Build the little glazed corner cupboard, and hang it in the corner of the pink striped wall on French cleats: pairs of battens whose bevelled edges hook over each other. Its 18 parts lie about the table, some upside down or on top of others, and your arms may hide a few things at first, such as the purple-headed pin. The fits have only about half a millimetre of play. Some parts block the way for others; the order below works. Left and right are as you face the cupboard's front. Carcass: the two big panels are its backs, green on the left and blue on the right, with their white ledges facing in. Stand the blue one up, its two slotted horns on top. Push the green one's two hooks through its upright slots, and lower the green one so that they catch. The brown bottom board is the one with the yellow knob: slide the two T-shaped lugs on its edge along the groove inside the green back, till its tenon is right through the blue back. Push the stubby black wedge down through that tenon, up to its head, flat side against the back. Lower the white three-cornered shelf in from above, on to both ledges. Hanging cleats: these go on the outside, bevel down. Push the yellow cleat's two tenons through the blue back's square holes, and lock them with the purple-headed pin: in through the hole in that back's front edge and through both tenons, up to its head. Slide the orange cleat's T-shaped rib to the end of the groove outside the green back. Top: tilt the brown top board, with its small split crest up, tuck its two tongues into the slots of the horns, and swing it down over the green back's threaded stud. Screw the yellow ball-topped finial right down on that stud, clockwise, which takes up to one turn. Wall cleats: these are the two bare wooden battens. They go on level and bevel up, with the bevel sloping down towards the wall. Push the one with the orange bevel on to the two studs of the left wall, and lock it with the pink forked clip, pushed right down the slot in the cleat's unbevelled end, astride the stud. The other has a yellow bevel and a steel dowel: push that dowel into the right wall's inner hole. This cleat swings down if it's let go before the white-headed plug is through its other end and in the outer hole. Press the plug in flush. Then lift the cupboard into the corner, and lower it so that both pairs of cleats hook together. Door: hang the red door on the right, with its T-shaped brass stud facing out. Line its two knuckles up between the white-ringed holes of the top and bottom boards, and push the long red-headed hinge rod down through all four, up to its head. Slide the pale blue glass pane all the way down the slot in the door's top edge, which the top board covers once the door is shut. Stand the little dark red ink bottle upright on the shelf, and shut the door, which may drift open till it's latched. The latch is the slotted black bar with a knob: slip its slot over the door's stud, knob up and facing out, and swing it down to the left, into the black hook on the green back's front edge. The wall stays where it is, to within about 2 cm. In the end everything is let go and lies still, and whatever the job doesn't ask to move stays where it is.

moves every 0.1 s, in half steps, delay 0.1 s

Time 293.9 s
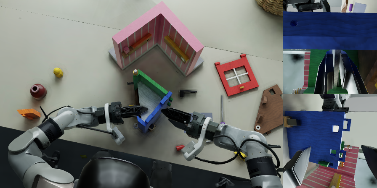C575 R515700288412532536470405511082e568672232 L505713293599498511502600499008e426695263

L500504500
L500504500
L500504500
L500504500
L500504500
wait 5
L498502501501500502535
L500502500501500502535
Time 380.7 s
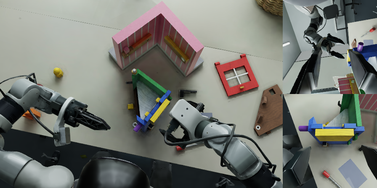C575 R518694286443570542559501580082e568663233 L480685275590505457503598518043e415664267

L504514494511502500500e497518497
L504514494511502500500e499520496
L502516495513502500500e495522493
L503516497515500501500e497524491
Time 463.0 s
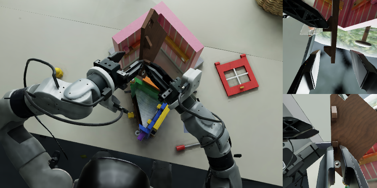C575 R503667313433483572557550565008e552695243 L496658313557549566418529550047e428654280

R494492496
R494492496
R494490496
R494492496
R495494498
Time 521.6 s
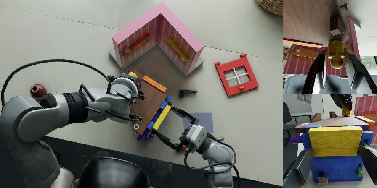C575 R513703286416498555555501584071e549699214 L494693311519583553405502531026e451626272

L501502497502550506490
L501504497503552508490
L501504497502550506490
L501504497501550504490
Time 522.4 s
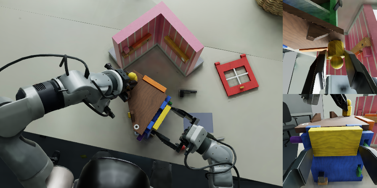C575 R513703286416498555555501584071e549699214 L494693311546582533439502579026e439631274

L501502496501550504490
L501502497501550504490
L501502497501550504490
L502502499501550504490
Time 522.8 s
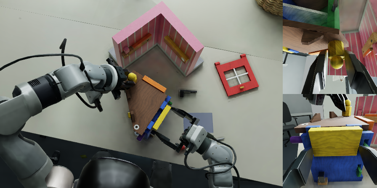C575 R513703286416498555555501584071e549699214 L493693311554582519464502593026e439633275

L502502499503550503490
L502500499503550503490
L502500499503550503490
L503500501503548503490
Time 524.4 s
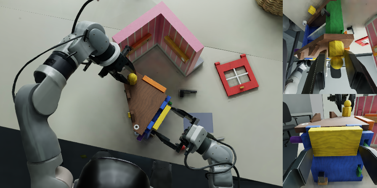C575 R513703286416498555555501584071e549699214 L493693311548582470553499585026e449644285

L504498499
hold
hold
hold
L502500499500502500536
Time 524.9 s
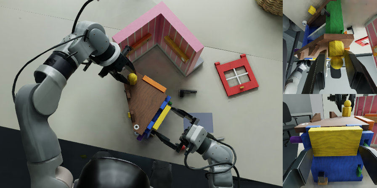C575 R513703286416498555555501584071e549699214 L493693311548583470553499585026e449644285

L502500499500502500536
L503498501500502500530
L503496501499502498510
L502498499
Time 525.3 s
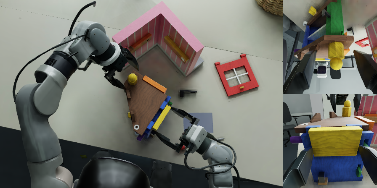C575 R513703286416498555555501584071e549699214 L493694311547583470553501585060e450644285

hold
hold
hold
hold
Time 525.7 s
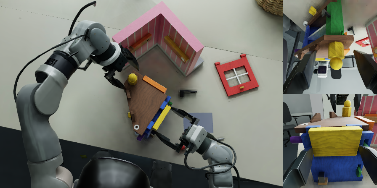C575 R513703286416498555555501584071e549699214 L493694311547583470554500584060e450644285

L496484501
L492468503500498500500
L489456506
L492450507
L494452506
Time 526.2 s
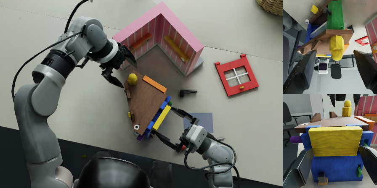C575 R513703286416498555555501584071e549699214 L492689312547583470554501584060e449643284

L494450506
L497466503
L501480502
L502492499
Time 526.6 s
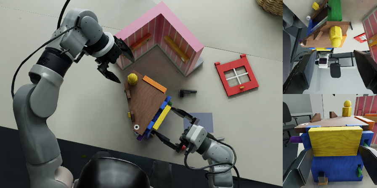C575 R513703286416498555555501584071e549699214 L490683312547583470553501585060e450641284

L503494501
L504494501
L504494501
L502496499
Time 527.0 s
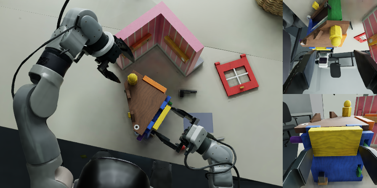C575 R513703286416498555555501584071e549699214 L490682312547583470553501585060e450641284

hold
hold
hold
hold
R500498500500500500514
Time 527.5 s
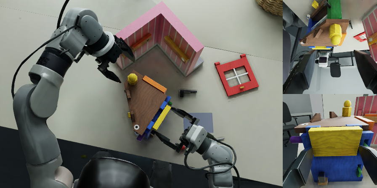C575 R513703286416498555555501584071e549699214 L491682312548583470553500585060e450641284

R500500500500500500509
R500500500500500500508
hold
hold
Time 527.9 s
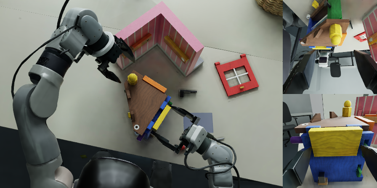C575 R513703286416498555555501584079e550699213 L491682312548583470553500585060e450641284

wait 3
R514502491
R526502484499502498500
R531502480
R523498488
R518498491
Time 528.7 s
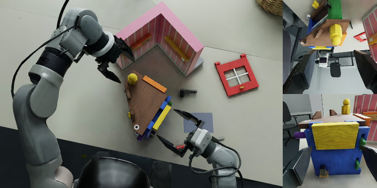C575 R517704283417499555555501583079e550698211 L491682312548583470553500585060e450641284

R518498491
R518498490
R518498490
R516498492
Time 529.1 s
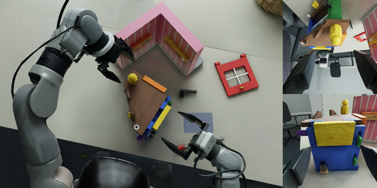C575 R519704282417498555555501583079e551697210 L491682312548583470553500585060e450641284

R516500492
R513500493
R509500497
R506498498
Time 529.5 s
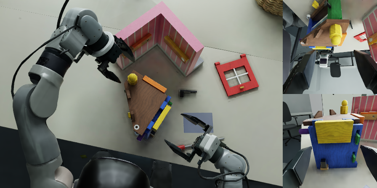C575 R521704281417498555555501583079e551696209 L491682312548583470553500585060e450641284

hold
hold
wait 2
R515492514496514495500
R531484527490528491500
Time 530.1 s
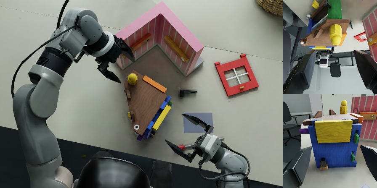C575 R522704281417499556556501583079e551696209 L491682312548583470553500585060e450641284

R541478538488536489500
R543474542488536489500
R543474544488538491500
R544474542488538491500
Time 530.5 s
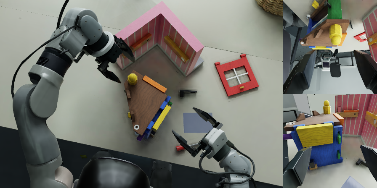C575 R528700287430508571571502571079e554692207 L491682312548583470553500585060e450641284

R544474542488538491500
R546474541488538489500
R544476540488536489500
R537478533490532491500
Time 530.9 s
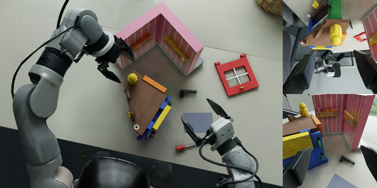C575 R537696294450519584586502551079e558688208 L491682312548583470553500585060e450641284

R531484527492526494500
R521490518494516496500
R520492514497514497500
R520492514496514495500
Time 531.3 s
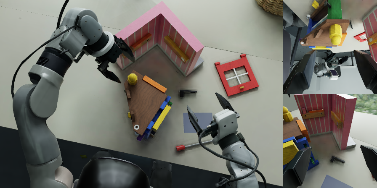C575 R540694298459523588591501541079e560687211 L491682312548583470553500585060e450641284

R520490514496514495500
R517490513496512495500
R517492513499512496500
R517490513499512496500
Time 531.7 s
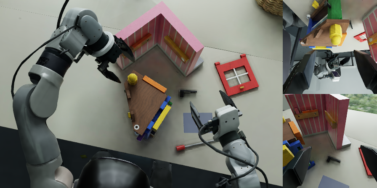C575 R542693300466527590594501535079e561686212 L491682312548583470553500585060e450641284

R517490513499512496500
R513494508499508496500
R510496505
R508496504
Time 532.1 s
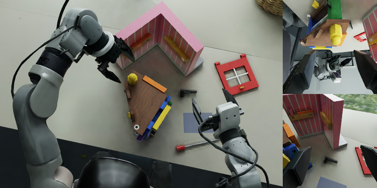C575 R544692301470528591595500531079e562685214 L491682312548583470553500585060e450641284

R508496504
R507496502
R507496502
R507496502
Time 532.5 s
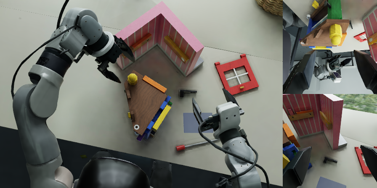C575 R544692301471528591595500530080e562685214 L491682312548583470553500585060e450641284

R505498502
R503498501
hold
hold
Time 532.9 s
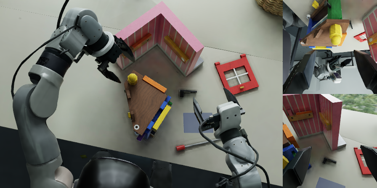C575 R544692301472528592595499530080e562685214 L491682312548583470553500585060e449641283

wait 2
L499502496491492493484
L497502492480482486484
L497504491471476483490
L499506490467474484500
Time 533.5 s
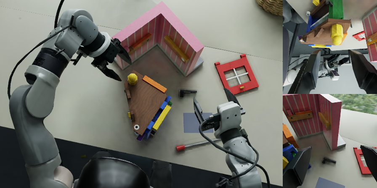C575 R544692301472528592595499530080e562685214 L490682312553579468548504588045e447642283

L501506491465476485500
L499504492465474485500
L499506490463476485500
L497504491464476487500
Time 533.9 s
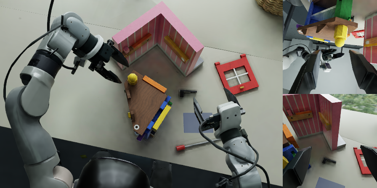C575 R544692301472528592595499530080e562685214 L488683311566566463532520593045e444644284

L500506489464476487500
L499504490464476487500
L499506490462476488500
L499506490462476490500
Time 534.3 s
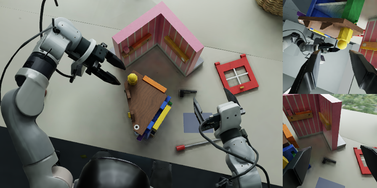C575 R544692301472528592595499530080e562685214 L487685309575554461520537590045e441646284

L496506489462476490500
L496506489461478491500
L494510489459478491500
L494510489459478491500
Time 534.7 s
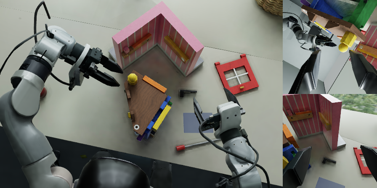C575 R544692301472528592595499530080e562685214 L487686308582543462511553584045e438648283

L492510488459478491500
L492512488459478493500
L491512486459478493500
L491514486459480493500
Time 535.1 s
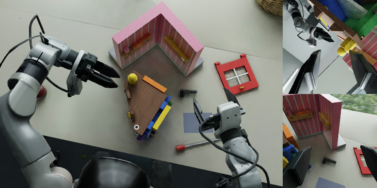C575 R544692301472528592595499530080e562685214 L485687306588531465503570571045e436651283

L488516485458480494500
L488516485458480494500e474524492
L483518483458480494500e471526489
L484516480459484493500
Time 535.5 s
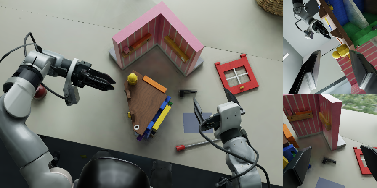C575 R544692301472528592595499530080e562685214 L481691304594519473496587549045e432653282

L486516479469490496500
L488514483477492495500
L488514485483494495500
L491514486486496496500
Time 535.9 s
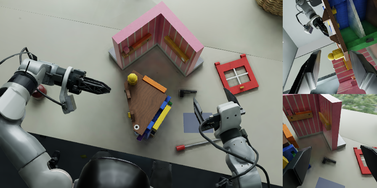C575 R544692301472528592595499530080e562685214 L479693301596515475495593537045e429656280

L492512488486496496500
L492512488489496498500
L490512489489496498500
L492510490489496498500
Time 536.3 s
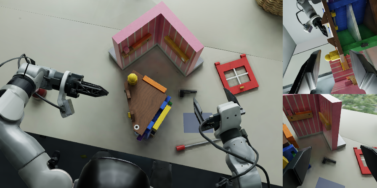C575 R544692301472528592595499530080e562685214 L477695300596513476495595532045e428657280

L495506493492498496500e490514495
L498504494495500498500e492514494
L501500496
hold
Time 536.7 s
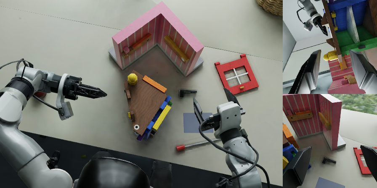C575 R544692301472528592595499530080e562685214 L476696299597511477496596529045e426659279

hold
hold
hold
hold
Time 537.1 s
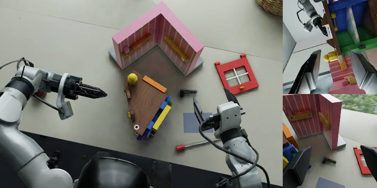C575 R544692301472528592595499530080e562685214 L477696299597511477496596529045e426659279

L501502497e497502499
L504502494497500497500e497506497
L509504490494498496500e492510496
L514504486493498492500e489514493
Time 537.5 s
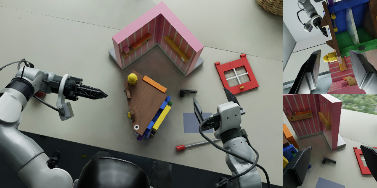C575 R544692301472528592595499530080e562685214 L477696298597510477496596528045e426660278

L517500483492498490500e486520490
L521496480492498488500e485522486
L522492477494498489500e481522483
L521490476494500489500e481522481
